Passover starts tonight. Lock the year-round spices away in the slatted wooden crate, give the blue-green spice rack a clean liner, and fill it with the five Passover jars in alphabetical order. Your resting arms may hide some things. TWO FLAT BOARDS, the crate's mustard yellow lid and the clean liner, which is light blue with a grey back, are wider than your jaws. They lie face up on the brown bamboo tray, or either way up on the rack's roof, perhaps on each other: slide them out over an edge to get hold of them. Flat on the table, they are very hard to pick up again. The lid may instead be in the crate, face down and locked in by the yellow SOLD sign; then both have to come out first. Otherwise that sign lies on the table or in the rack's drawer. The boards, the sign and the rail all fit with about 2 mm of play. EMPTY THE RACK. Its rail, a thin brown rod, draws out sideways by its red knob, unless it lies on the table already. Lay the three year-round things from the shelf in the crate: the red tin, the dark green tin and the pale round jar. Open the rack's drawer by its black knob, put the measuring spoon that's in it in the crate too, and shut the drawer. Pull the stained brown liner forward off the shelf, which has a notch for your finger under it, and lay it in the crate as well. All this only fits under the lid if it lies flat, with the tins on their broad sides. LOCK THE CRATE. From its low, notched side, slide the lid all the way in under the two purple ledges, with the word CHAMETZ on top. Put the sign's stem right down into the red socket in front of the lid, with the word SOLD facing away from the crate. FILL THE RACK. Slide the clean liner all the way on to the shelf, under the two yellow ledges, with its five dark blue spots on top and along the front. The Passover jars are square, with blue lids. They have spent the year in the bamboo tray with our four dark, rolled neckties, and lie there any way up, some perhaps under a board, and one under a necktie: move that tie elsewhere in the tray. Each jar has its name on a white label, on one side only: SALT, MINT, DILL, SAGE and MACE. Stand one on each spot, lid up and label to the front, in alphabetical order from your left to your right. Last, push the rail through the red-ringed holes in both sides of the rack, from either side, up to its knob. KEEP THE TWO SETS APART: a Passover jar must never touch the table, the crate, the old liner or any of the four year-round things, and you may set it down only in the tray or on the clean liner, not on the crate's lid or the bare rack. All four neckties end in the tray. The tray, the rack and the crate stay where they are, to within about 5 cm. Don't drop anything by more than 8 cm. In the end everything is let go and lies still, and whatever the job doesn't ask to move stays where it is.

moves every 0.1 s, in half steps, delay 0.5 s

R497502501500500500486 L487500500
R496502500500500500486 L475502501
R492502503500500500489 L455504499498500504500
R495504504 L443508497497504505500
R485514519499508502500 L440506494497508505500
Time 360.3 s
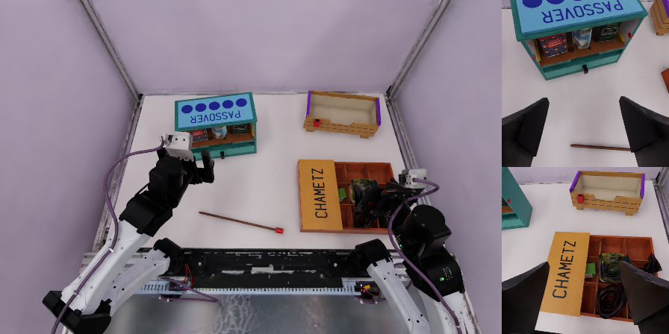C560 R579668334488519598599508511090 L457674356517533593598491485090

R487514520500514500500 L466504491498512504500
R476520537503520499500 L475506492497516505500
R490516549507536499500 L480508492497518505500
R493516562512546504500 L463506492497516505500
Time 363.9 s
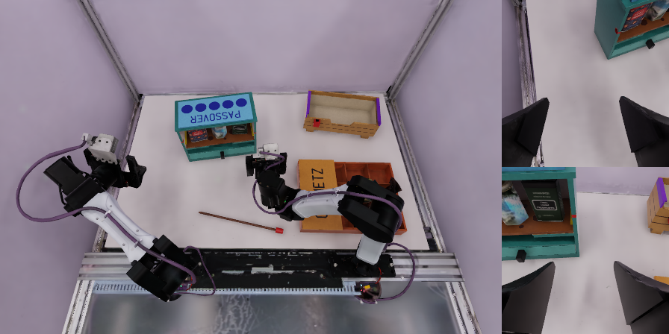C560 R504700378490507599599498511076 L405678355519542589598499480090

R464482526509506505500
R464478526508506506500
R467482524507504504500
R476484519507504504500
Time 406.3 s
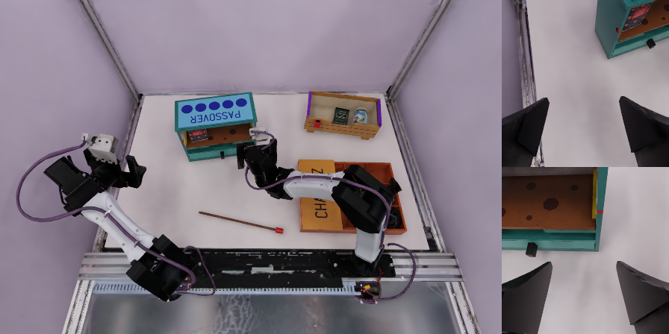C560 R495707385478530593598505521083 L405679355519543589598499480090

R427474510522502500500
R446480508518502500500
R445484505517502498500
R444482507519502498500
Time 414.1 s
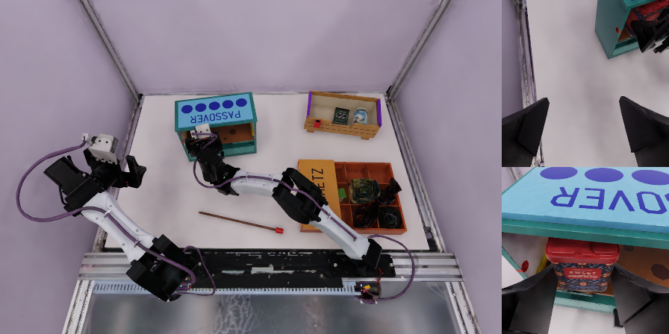C560 R453701397470500595595499530064 L405679355519543589598499480090

R571408467493514514490
R572370474496516525490
R548350486505514534490
R522354498512512538490
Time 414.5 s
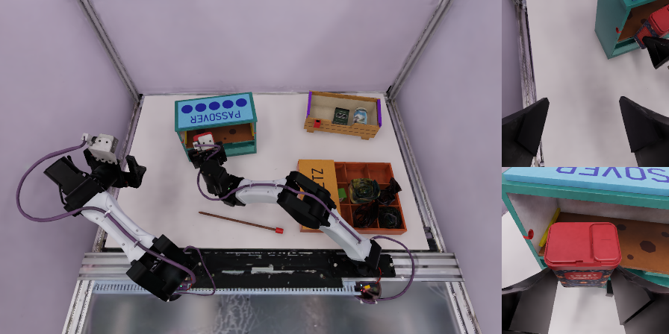C560 R458704386470506595595494531064 L405679355519543589598499480090

R507378504515512537490
R530400507508514529490
R556396509503516529490
R579380512500518530490
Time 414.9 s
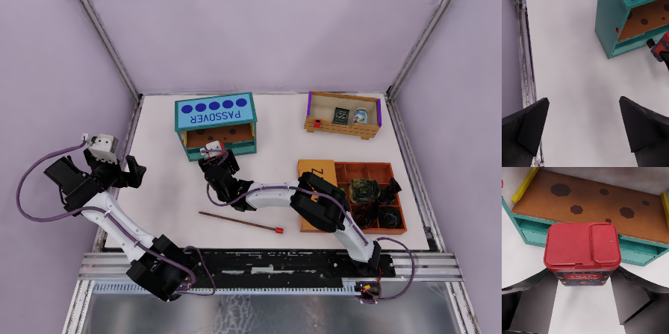C560 R470705379474520594595487529064 L405679355519543589598499480090

R561368513506516532490
R530370511511512535490
R529386508509510534490
R545404510503510529490
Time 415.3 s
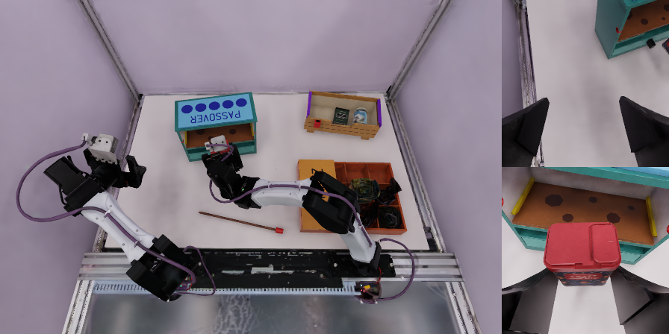C560 R474703379476523594596488527064 L405679355519543589598499480090

R570400518500512527490
R557390520505512530490
R556386522507512531490
R552396520505510530490
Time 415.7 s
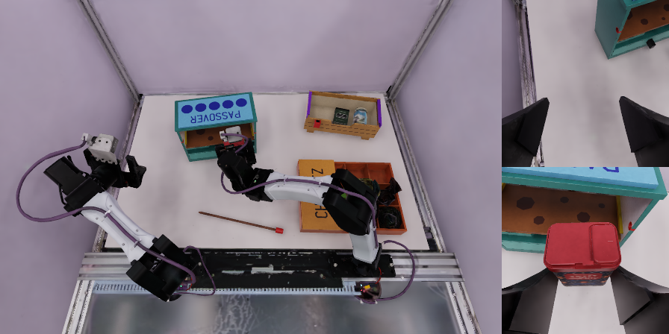C560 R484696381482526595597491521064 L405679355519543589598499480090

R561408521501508525490
R548412520503508524490
R551412524505508525490
R549412528506508523490
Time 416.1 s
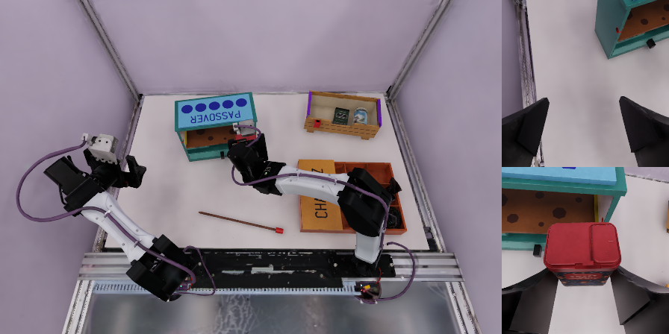C560 R496693384489533594599492515064 L405679355519543589598499480090

R558414532504508522490
R546412533509508522490
R545408535510508523490
R541404539510508523490
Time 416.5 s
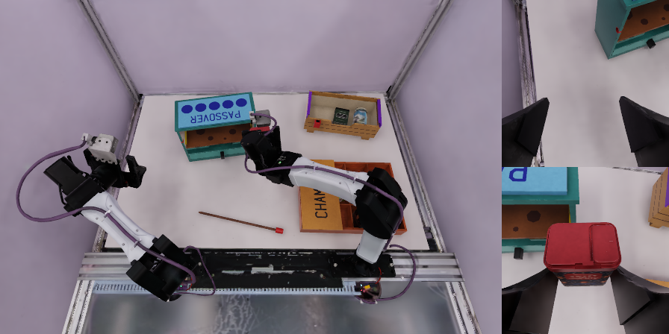C560 R508692386493541591599493510064 L405679355519543589598499480090

R550402546509508525490
R535396545516508526490
R536390552518508525490
R533390553519506524490
